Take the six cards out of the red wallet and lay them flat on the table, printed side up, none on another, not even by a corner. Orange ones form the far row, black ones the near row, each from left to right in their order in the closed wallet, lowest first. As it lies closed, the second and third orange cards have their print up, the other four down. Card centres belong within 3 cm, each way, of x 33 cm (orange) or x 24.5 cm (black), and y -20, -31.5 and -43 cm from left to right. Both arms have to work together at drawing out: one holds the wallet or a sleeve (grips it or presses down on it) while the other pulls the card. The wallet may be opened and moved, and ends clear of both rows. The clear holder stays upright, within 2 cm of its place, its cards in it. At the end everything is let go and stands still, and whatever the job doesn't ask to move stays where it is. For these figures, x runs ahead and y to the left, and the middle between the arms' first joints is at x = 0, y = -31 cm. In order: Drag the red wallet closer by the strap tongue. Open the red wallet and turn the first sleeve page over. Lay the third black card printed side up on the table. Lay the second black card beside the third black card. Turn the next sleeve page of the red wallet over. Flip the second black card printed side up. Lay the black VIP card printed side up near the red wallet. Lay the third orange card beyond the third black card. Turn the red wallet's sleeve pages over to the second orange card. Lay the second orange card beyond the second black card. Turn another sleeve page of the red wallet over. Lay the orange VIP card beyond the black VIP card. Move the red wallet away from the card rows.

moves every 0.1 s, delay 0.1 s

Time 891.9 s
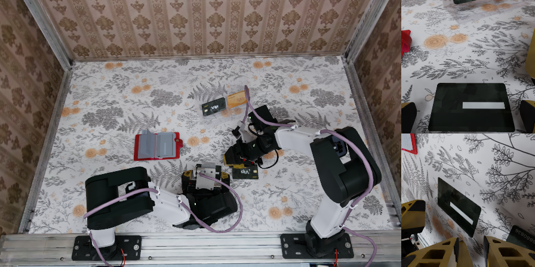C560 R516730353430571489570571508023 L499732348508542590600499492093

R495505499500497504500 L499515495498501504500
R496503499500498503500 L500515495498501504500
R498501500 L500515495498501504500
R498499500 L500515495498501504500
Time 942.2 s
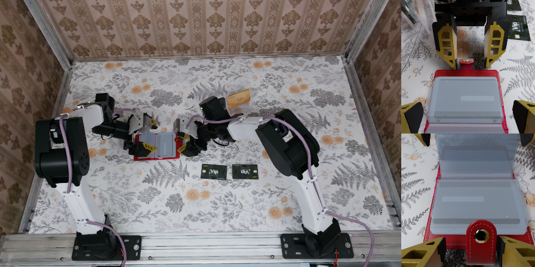C560 R474735375417556496496502600045 L458723375585553504506497400081

R497502503 L502497501
R498501502 L502498501
R498500502 L502498501
R498500502 L501498501
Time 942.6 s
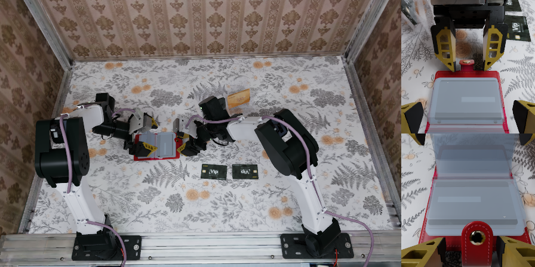C560 R474735376418556496497502600045 L458723376585553504506498400081

R498500502 L501498501
R498500502
R498501502
R499501501
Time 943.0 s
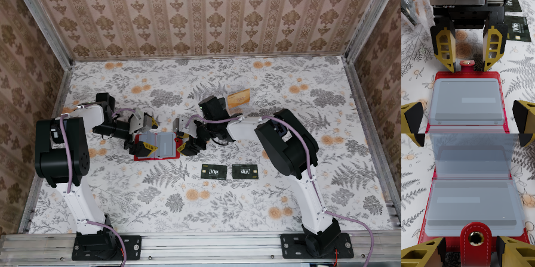C560 R474735376417556497497501600045 L458723376585553504506498400081

hold
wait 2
R499501500500500500491
R499502500500500500491
R500502500500500500482
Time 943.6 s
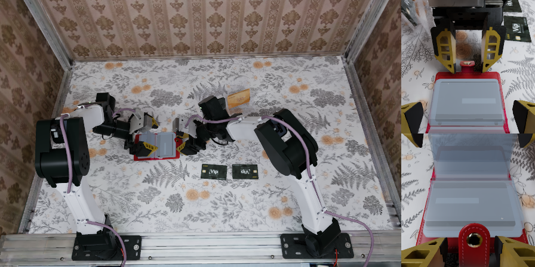C560 R474735376417556497497501600039 L458722376585553504506498400081

R500501500500500500482
R500500500500500500482
R500500500500500500485
R500500500500500500486 L498504500
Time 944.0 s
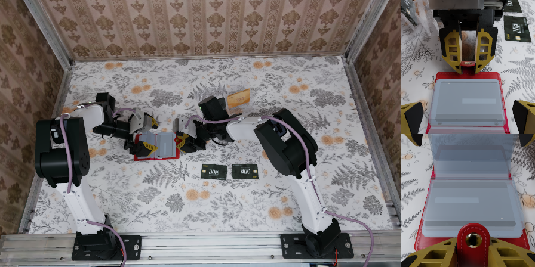C560 R474735376417556497497501600021 L458722376585553504506498400081

R500500500500500500491 L497509499
R500500500500500500491 L495514499
R500500500500500500491 L493519498
L490522499
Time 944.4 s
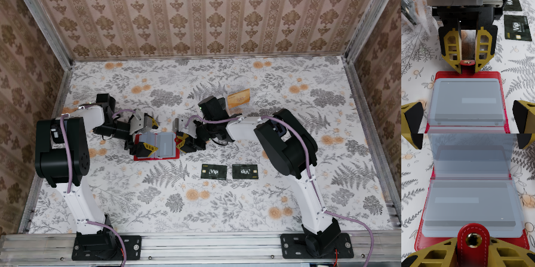C560 R474735376417556497497501600021 L458723375585553504506499400081

L488524499
L486523499
L487522499
L488521498
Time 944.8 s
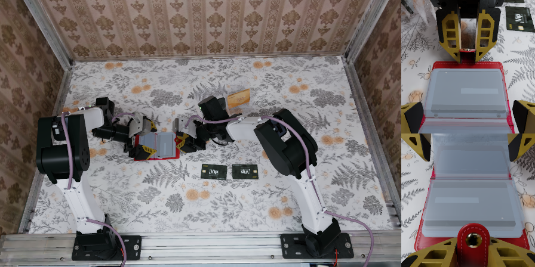C560 R474735376417556497497501600021 L456728375585553504506498400081

L488520498
L488518498
L488515498
L490511497500502500500
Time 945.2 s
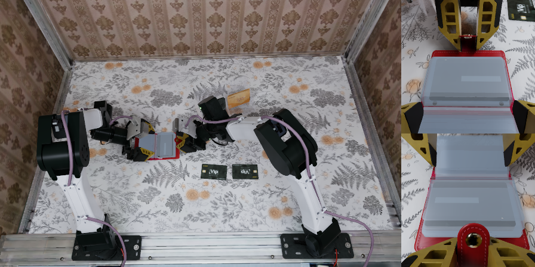C560 R474735376417556497497501600021 L454732376585552504506498400081

L493508497500502499500
L495503496499501497500
L497498496499501495500
L497495496498500493500
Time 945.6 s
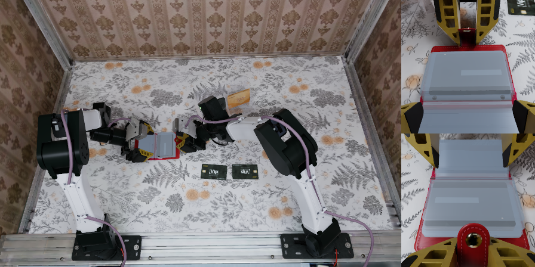C560 R474735376417556497497501600021 L453733376586551504505501400081

L497496495497500494500
L497499496497500496500
L497501496496500497500
L497502496496500498500
